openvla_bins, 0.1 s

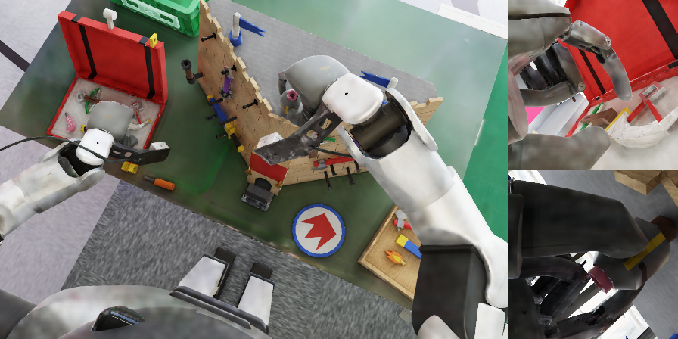R 64 -117 694, 13 23 96, -38 -89 26, 35, tips 97 95 121, 81 160 120, 44 105 59, 26 112 67, 5 111 69. L -317 -113 982, -28 1 96, -33 94 -11, 31, tips 47 -99 137, 37 -158 131, 12 -108 69, -7 -113 76, -29 -111 74. Camera 974, 0 -24 -97

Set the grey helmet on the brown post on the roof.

128 128 130 128 128 128 0 128 128 128 128 128 128 128 128 128 128 128 128 128 128 128 128 128 128 128 128 128 80 128 128 128 128 128 128 128 128 128 128 128 128 128 128 128
